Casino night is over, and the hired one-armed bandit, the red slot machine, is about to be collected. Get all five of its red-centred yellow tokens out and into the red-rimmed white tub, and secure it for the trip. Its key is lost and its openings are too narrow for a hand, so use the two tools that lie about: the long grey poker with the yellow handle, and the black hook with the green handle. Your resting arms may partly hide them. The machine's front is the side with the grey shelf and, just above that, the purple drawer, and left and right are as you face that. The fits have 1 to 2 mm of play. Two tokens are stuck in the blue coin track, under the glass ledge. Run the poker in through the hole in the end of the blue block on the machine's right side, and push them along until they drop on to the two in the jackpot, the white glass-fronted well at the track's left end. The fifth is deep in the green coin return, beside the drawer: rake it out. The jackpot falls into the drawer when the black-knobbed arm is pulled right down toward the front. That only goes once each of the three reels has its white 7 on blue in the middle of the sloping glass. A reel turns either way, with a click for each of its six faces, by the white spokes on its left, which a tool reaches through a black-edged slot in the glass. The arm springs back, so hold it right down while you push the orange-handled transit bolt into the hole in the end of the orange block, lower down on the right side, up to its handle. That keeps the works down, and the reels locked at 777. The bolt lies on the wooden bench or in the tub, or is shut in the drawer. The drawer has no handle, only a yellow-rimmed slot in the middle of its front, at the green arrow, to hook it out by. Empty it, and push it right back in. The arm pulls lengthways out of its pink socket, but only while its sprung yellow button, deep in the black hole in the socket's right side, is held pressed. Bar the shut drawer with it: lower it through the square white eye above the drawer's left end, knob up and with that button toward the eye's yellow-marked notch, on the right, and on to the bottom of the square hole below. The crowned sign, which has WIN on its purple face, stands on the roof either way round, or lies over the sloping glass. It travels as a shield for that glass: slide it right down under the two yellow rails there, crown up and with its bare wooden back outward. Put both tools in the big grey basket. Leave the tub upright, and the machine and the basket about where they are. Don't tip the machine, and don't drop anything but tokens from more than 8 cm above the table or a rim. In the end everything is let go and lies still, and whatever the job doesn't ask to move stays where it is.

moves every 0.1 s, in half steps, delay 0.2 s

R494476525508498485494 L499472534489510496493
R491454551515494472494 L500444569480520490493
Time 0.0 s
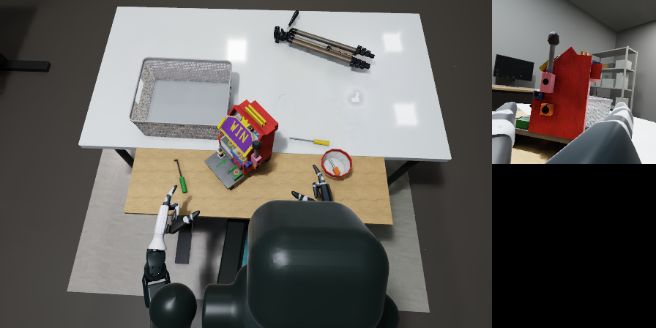C567 R545753349426465558565487575096e576768243 L450748328570477568431501572096e441757221

R493438554520492472491 L510424575486524498489
R498444546519492475493 L517430567491522504492
R499454538516494474500e560480564 L519438562491520504500
R502472526510496484500e554482543 L512460539495514503500
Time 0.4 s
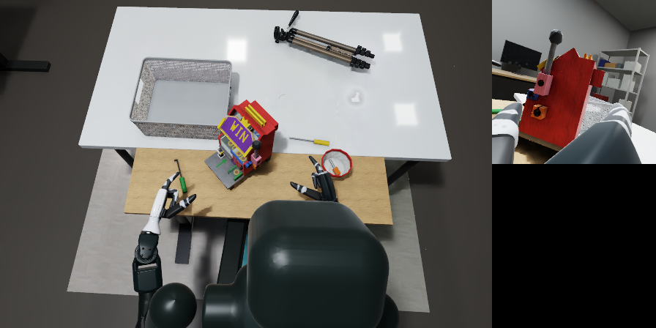C567 R543748355420472553560474576088e579767250 L449741337574482564438515577086e432757230

R507472523512496483494 L521458539496512506492e441474562
R506472526512496479494 L529464546489514510492e393434572
R499466530514492478500 L533452555492516515500
R502474521511494486500e544476541 L521468534496512515500
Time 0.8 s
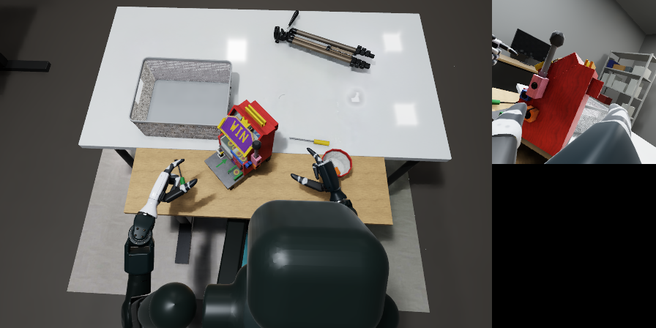C567 R542741360414479547551459575081e588764260 L453732347581487557446521581077e418752245

R501476520510494484494e549472541 L527476533494512521491e403388576
R504474522512492479494 L541474542490512520491e403356603
R509468527515492477500 L541464547493514530500
R503464525518490473494 L542454551496510533493
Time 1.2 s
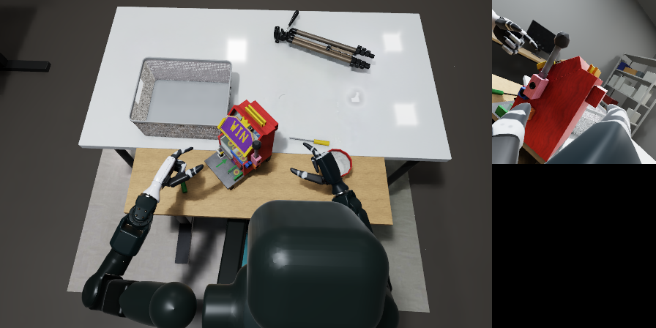C567 R541737363410486541542448575075e595760267 L459727355586497551451524584069e398734260

R498466523518488473494e555448558 L550454552496508533492
R502468521515492480500e553450550 L540456541499508530500
R509466522519492475495 L545452543501504533493
R509462522524488471495 L554454547498502537493
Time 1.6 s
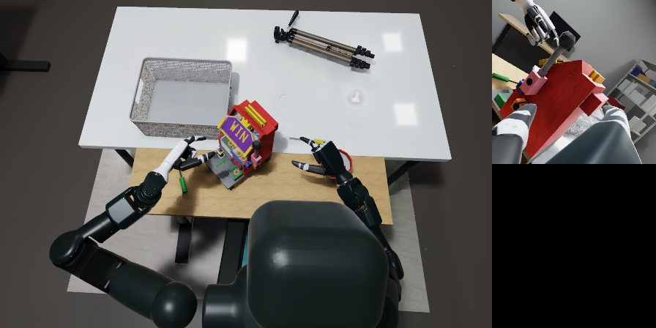C567 R539732367405497532526435571068e603753277 L468722362588516544453522585060e389705283

R506472517515492481500e542446542 L540458536502502528500
R504468518515492481494e543438543 L543454539502500532500
R506468517522488472493 L555456540500498538500e592336589
R508460521527486469492 L563458538500496540500
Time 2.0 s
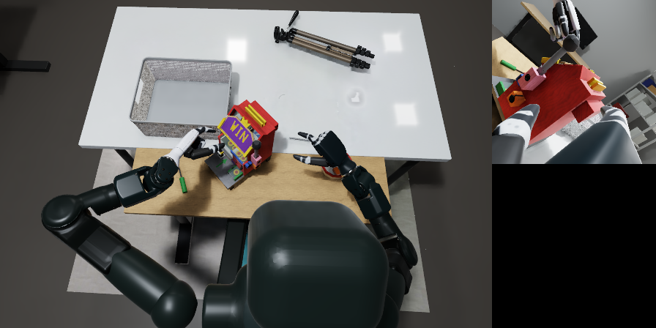C567 R539728369404507526512425565064e609745284 L475720367585532542451518585054e393685297

R502456519529486473495 L565456537500494542500
R507458519529486468493e556354564 L562456532500494542500e656344555
R514446524533488468494e541348562 L557464526500494540500e659364534
R514440529536488469492 L550482529501494530500
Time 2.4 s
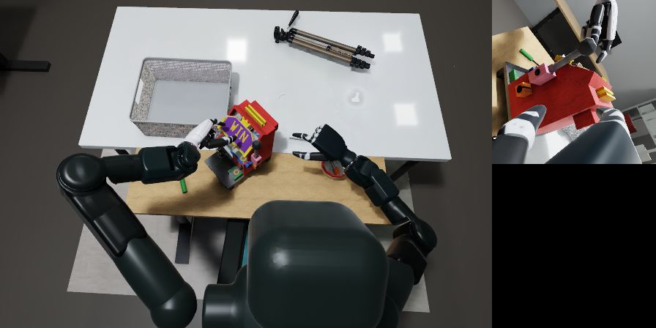C567 R536726369404523515488416554052e618728295 L484718373570556544441511580054e414657313

R509434527538488473494 L549500532503496521500
R496444520537488475492 L527512518501498511500
R491452513535486476494 L508508507e542478500
R486462509533486477492e489430528 L497502504e532470493
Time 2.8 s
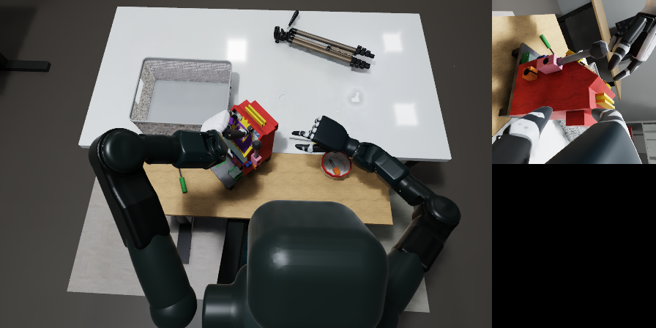C567 R536722371409540511466412534040e622706304 L494716377558568545437501578053e436642319

R483462511535488476494 L497494504
R478458511536490478494 L501494502
R477468507534490479500 Le525478492
R470478503534492479500e486446516 Le533474491
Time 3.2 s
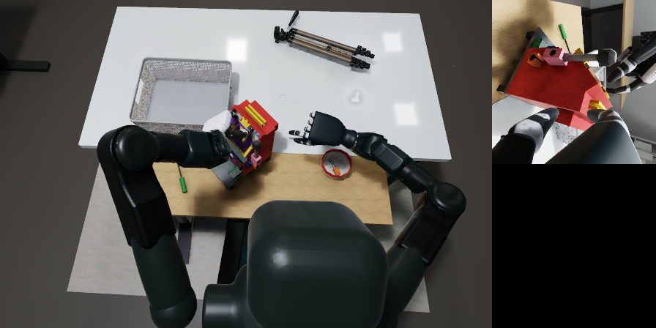C567 R533719371415552512450415513030e620696309 L493717378556569546437500577053e442639319

R468480502535494481500e484442517 L499496503
R462470503539494479500 L501494502
R457466508540498481500
R455480504533502482500 Le516488497
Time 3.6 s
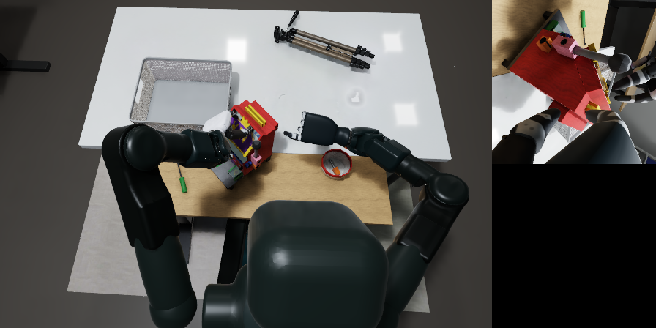C567 R530718372424562521435424492027e618688311 L493717378556569546437500577053e446636318

R455492500526502485500 Le518488496
R463492498522502489500
R469494500516502492500
R473496500513504494500
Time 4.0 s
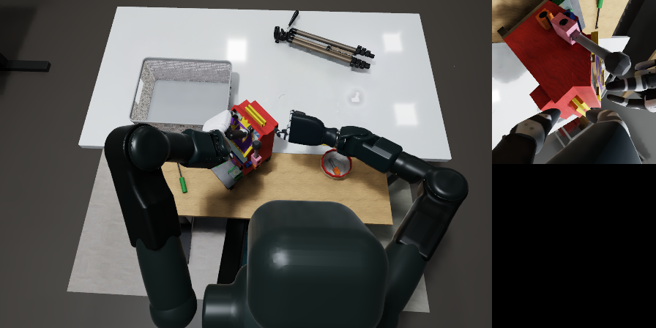C567 R522714374435565539425439475027e615683314 L493717378556569546437500577053e448634317

R477496502511504495500
R478496500509502496500
R480496501509502496500
R480496501510502497500
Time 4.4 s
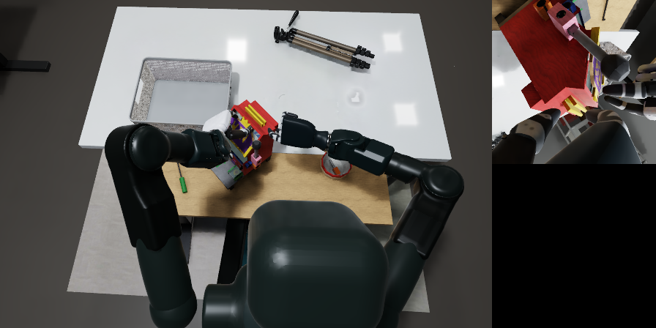C567 R518714374439564547421445473026e613683316 L493717378556569546436500577053e448634317

R483496502508502498500
R487498502
R493498499
R496496502
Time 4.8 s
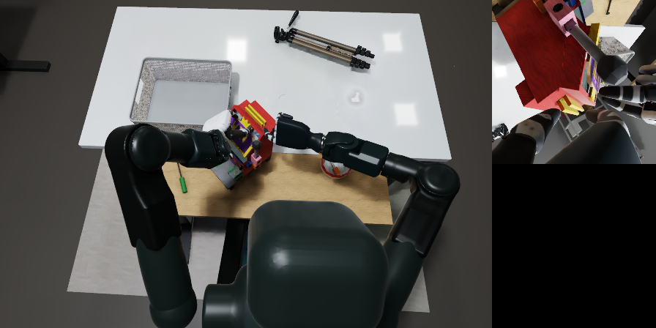C567 R515714374442563551419449471026e611683317 L493717378556569546436500577053e448634317

hold
hold
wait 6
L503506505500500500494
L507512510500500500494
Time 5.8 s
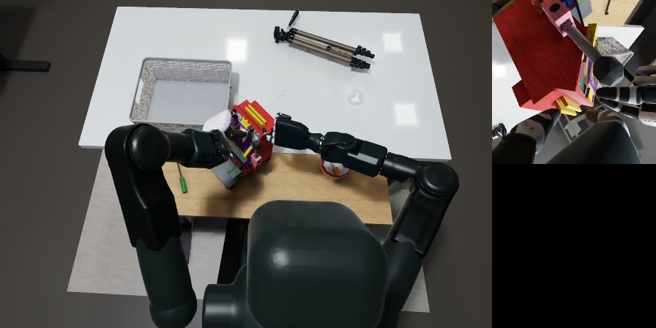C567 R514713374441563551419449471026e610683317 L493717378556569546436500577053e448634317

L510514511
L506512504
L504510505
L506510508
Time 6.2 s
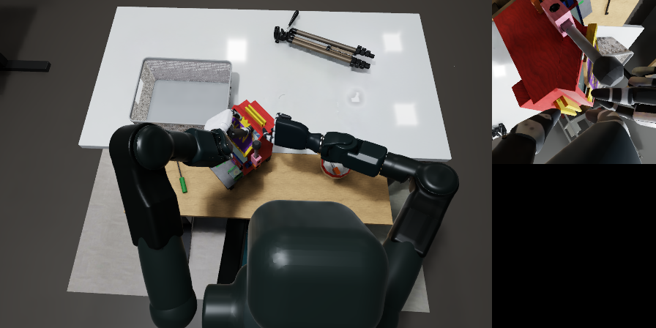C567 R514713374441563551419449471026e610683317 L494718379556569546436500577048e450635318

L505510506
L506510504
L506510504
L504508503
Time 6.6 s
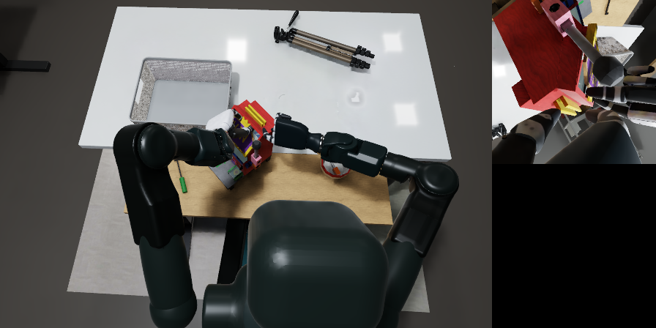C567 R514713374441563551419449471026e610683317 L495720380556569546436500577048e451637319

L503506501
L503506501
L504506503
L503506501
L503506501
L503506501
L503506501
L503506501
L503506501
L503506501
L503506501
L503506501
L503504501
L502504499
L502504499500500500460
L502504499500500500460
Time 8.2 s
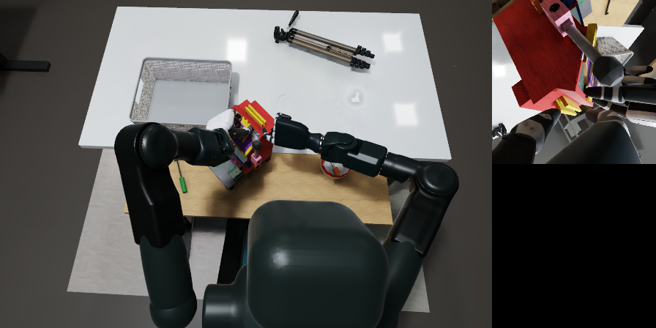C567 R514713374441563551419449471026e610683317 L495720381556569547436499577048e451637320

L500502500500500500472
L500502500499500498472
L500502500500500500472
L504498503
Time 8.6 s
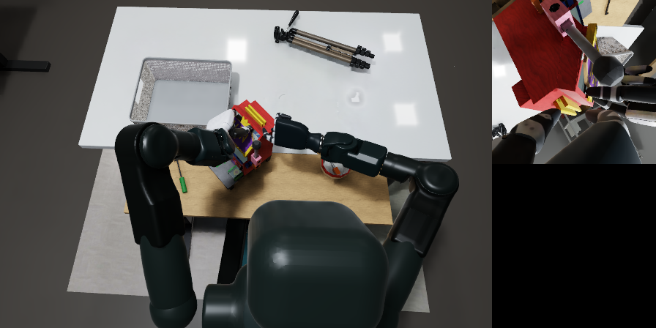C567 R514713374441563551419449471026e610683317 L495720381556569547436500577032e451637320

L507494505
L511488508
L514482511
L518478514
L521474516
L524468517
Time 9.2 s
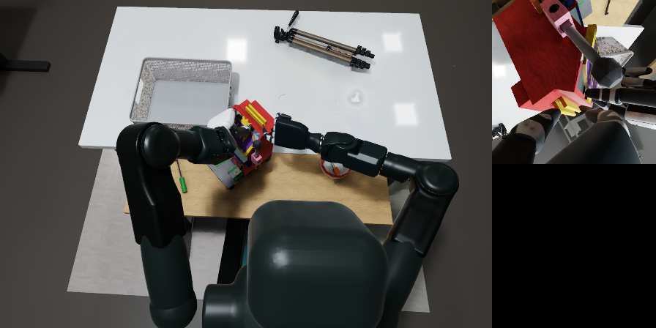C567 R514713374441563551419449471026e610683317 L496720381555570546436501576032e452636319

L524468517505504497490
L524472517
L520476515e525486492
L516482510e522488494
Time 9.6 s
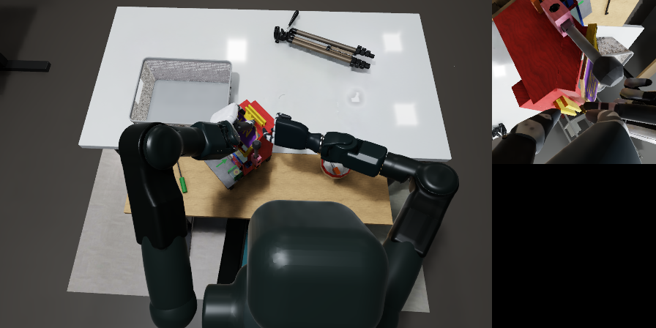C567 R514713374441563551419449471026e610683317 L498716384555570546436501576032e454635319

L514484506
L508492503
L504498503
hold
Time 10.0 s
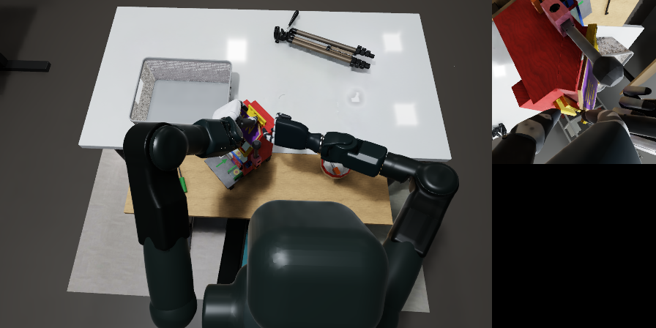C567 R514713374441563551419449471026e610683317 L500714385556569546436500577032e457633318

L503498501
L503498501
L503498501
L503498501
hold
L503498501
hold
L503498501
R491504504 L506494504
R480508510 L511488508
R474510510 L508490507
R475510508 L505494502
R482506504
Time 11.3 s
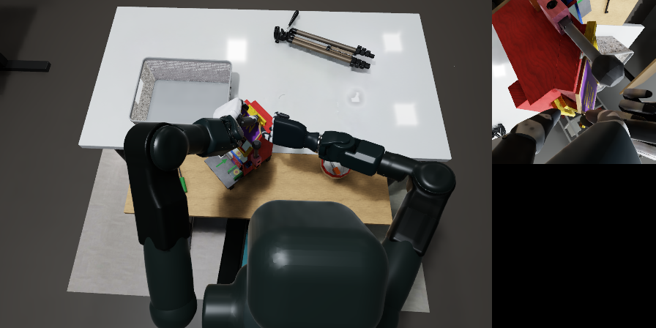C567 R512714376441563551419448471026e609683318 L501713386556569546436500577032e457633318

R487506504
R487506506
R489506505 Le512494497
R487506504 Le512494497
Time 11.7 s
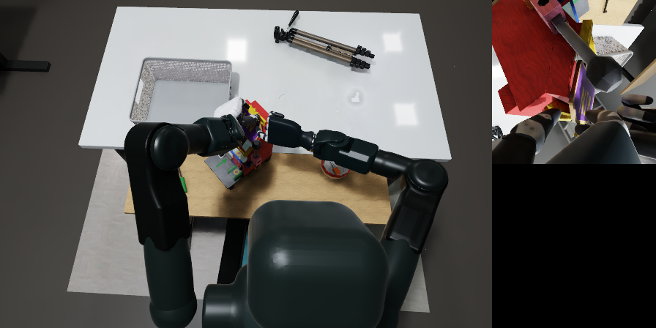C567 R509715377441563551419448471026e606684320 L501712386556569546436500577032e457633318

R487508504
R488508503
R494506501
hold
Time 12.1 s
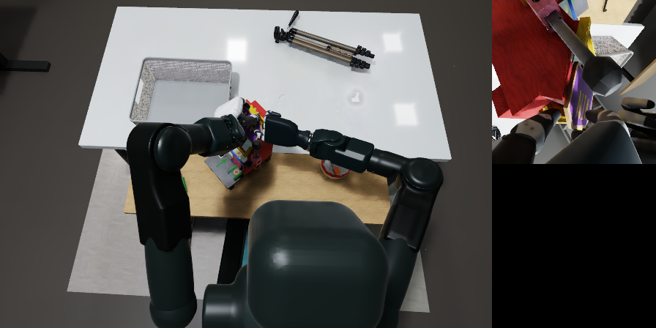C567 R507716378441563551420448471026e604685321 L502712386556569546437499578032e459632317

R500502500501502497476
R501502502501502497476
hold
R496496497
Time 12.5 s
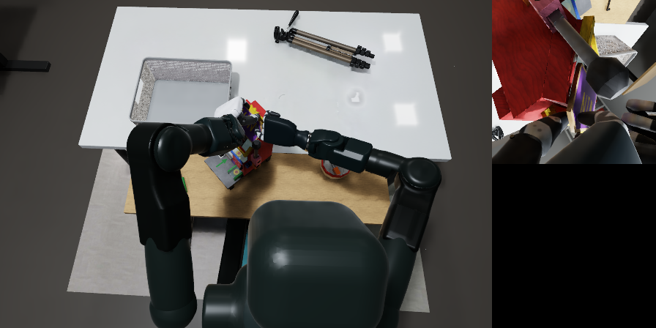C567 R507717379443563552418449472005e603685321 L502712386556569546437500577032e459632317

R496498497
R497498499
R497496499
R497496499
R496496497
R496498497
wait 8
L500500500500500500516
L501500502500500500516
L500500500500500500512
L502500499500500500505
R506500504
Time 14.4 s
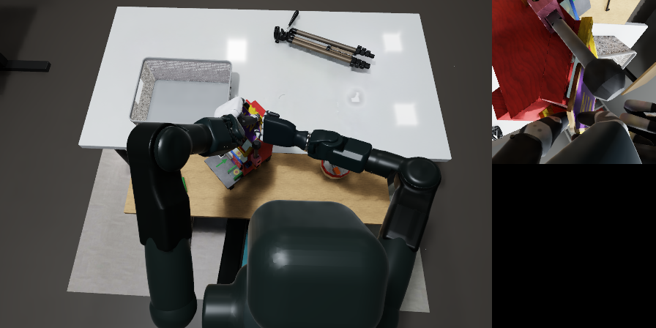C567 R507717378443563552419450471004e603685322 L502712386556569546437500577036e459632317

R504500505
R504500503
L489484492
R504500503 L478470482
R504500503 L470462479493496490500
R506502504 L472462483487494477500
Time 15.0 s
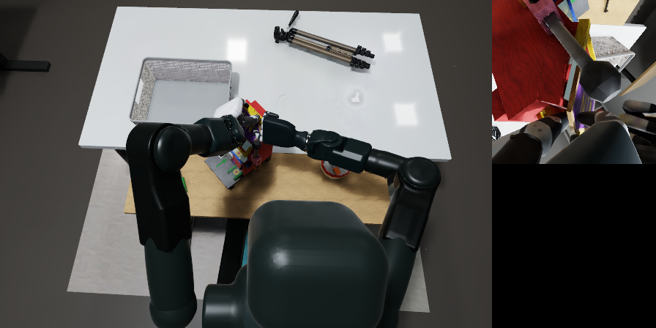C567 R506717378442563552419450471004e603685322 L502712385556569546437500577037e459632317

R503494501 L474470488483492470500
R499488498 L480476490484492468500
R495480498 L484480490483492466496
R493478495 L483482488482492467500
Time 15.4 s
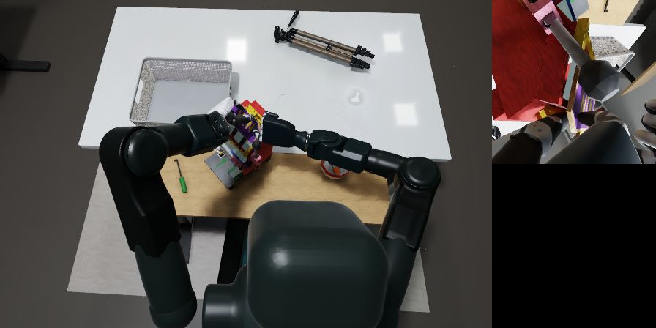C567 R506716377442563552419450471004e603685322 L497705381564564541435517574037e448628312

R493474495 L482486486482492467500
R492472493 L481486485483492466500
R496480497 L482486482483494466500
R500492500 L481488478481494465500
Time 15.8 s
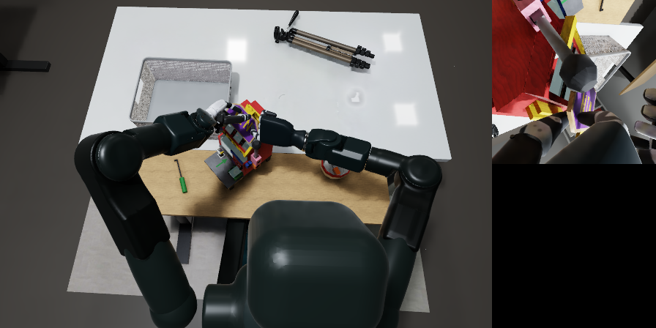C567 R504713376442563552419450471004e602683322 L495703378575555537438538568037e438629310

L481488476481494465500
R504502503 L481488474482494467500
R504502503 L482488471482494467495
R505502502 L482486471483496466495
